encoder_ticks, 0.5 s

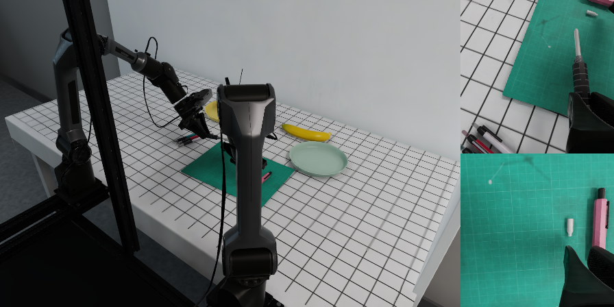R joints 44 108 -68 -19 43 56, 319 -60 50, 33 1 -94, 2 -100 -1, 19. L joints -9 99 -58 -47 44 92, 344 130 89, 20 -58 -79, -93 -37 4, 13. Camera -351 -530 668, 64 51 -56, 63 -78 1
2545,3276,1271,1830,2540,2681,19,1941,3178,1392,1515,2543,3095,13

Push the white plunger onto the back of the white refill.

2525,3315,1244,1828,2527,2671,18,1941,3178,1392,1515,2543,3096,0
